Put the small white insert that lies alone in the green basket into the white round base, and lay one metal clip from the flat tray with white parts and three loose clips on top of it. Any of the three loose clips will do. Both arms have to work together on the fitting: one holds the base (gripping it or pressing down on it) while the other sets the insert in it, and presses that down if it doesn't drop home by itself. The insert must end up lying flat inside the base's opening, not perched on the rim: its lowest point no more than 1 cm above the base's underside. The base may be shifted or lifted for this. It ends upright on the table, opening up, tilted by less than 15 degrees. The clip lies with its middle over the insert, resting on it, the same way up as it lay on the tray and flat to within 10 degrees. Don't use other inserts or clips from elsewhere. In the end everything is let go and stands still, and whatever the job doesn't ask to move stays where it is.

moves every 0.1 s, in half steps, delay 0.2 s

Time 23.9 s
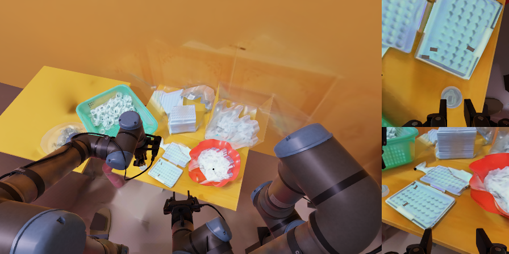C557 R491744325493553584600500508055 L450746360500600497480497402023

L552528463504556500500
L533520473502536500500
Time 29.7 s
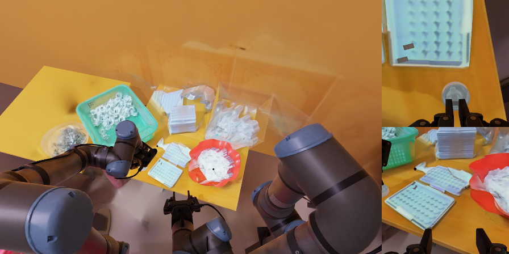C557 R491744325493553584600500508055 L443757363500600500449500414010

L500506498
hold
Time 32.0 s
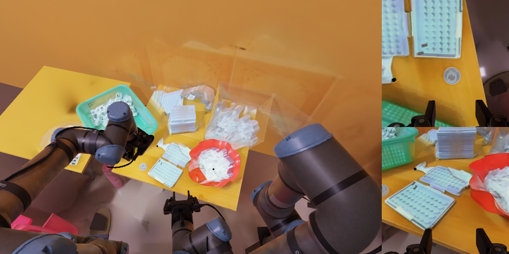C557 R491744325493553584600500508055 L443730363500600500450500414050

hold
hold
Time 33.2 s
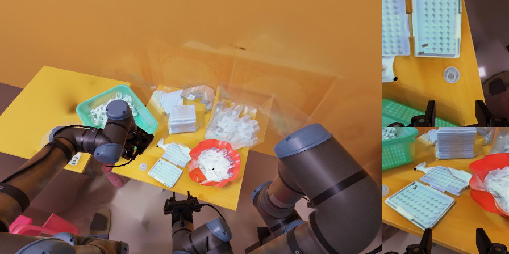C557 R491744325493553584600500508055 L443729362500600500450500414050

done
